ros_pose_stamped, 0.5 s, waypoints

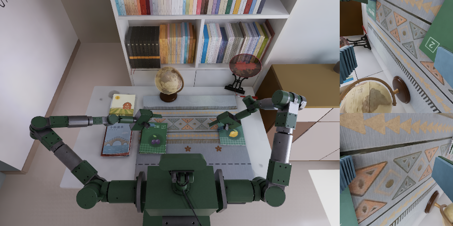R 469 -263 47, 1 68 -74, 0 74 68, 85. L 457 129 151, 29 -78 -55, -18 52 -84, 86. Camera -191 36 1191, 56 1 -83, 0 -100 -1
right_pose: {position: {x: 0.4693, y: -0.2628, z: 0.0469}, orientation: {x: 0.003, y: 0.932, z: 0.363, w: 0.005}}
right_gripper: {position: 0.0850}
left_pose: {position: {x: 0.4573, y: 0.1286, z: 0.1513}, orientation: {x: -0.152, y: 0.867, z: -0.466, w: 0.088}}
left_gripper: {position: 0.0859}

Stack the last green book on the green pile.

right_pose: {position: {x: 0.4697, y: -0.2997, z: 0.0466}, orientation: {x: -0.001, y: 0.932, z: 0.363, w: 0.004}}
right_gripper: {position: 0.0859}
left_pose: {position: {x: 0.4466, y: 0.0029, z: 0.1379}, orientation: {x: -0.112, y: 0.848, z: -0.496, w: 0.150}}
left_gripper: {position: 0.0860}
